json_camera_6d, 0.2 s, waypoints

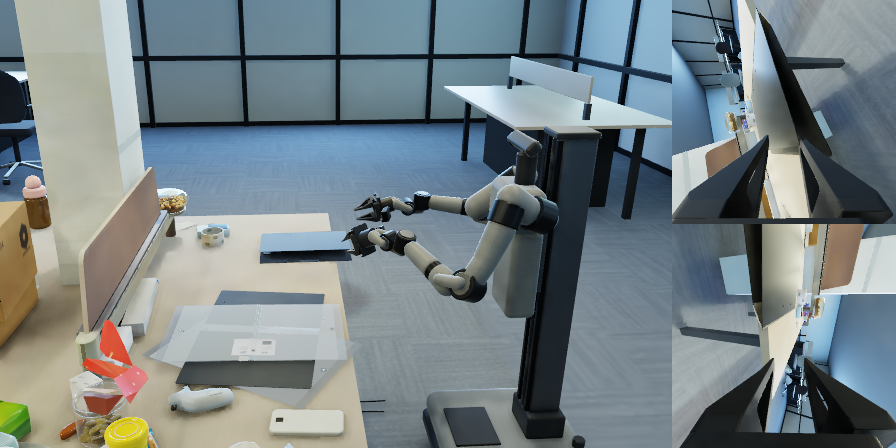R 84 -38 2326, -96 29 -5, -25 -89 -37, 36. L 37 73 2098, -65 25 72, 36 93 0, 35. Base. Camera 834, 0 -94 -34
{"right": {"position": [0.084, -0.038, 2.326], "rotation": [0.153, 0.342, -0.927, -0.250, -0.894, -0.371], "gripper": 0.036}, "left": {"position": [0.037, 0.073, 2.098], "rotation": [0.669, -0.252, 0.699, 0.355, 0.935, -0.003], "gripper": 0.035}, "base": [0.000, 0.000, 0.000]}

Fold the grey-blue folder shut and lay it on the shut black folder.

{"right": {"position": [0.084, -0.038, 2.326], "rotation": [0.163, 0.342, -0.925, -0.254, -0.892, -0.374], "gripper": 0.036}, "left": {"position": [0.058, 0.068, 2.074], "rotation": [0.671, -0.250, 0.698, 0.354, 0.935, -0.005], "gripper": 0.031}, "base": [0.000, 0.000, 0.000]}
